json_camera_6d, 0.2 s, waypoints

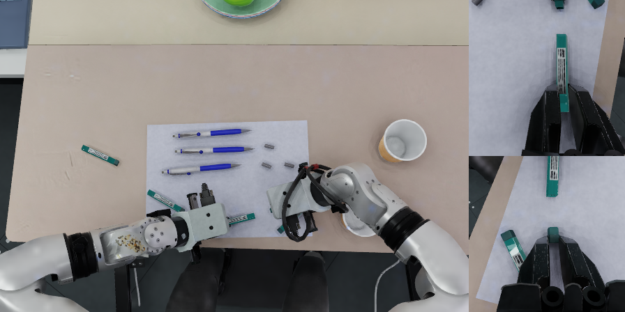R 80 91 844, -58 33 75, -29 -94 19, 9. L -17 118 845, 69 -3 72, 24 95 -19, 9. Camera 864, -5 -18 -98
{"right": {"position": [0.080, 0.091, 0.844], "rotation": [-0.765, 0.108, -0.635, -0.287, -0.940, 0.187], "gripper": 0.009}, "left": {"position": [-0.017, 0.118, 0.845], "rotation": [0.683, -0.300, -0.666, 0.239, 0.953, -0.185], "gripper": 0.009}}

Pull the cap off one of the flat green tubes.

{"right": {"position": [0.079, 0.090, 0.844], "rotation": [-0.766, 0.106, -0.634, -0.282, -0.942, 0.183], "gripper": 0.021}, "left": {"position": [-0.018, 0.119, 0.845], "rotation": [0.670, -0.296, -0.681, 0.236, 0.955, -0.182], "gripper": 0.022}}
